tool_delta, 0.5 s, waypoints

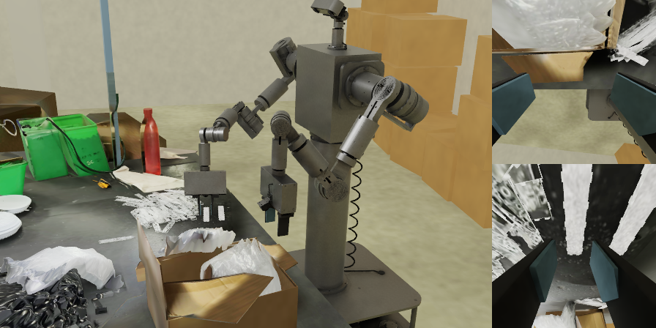R -147 846 1812, 1 97 -26, 100 0 7, 35. L 85 682 1375, -2 100 -2, -34 1 94, 82. Camera 876, 0 34 94, 100 0 0

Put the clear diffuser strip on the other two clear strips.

R502501509500500500499 L500500500
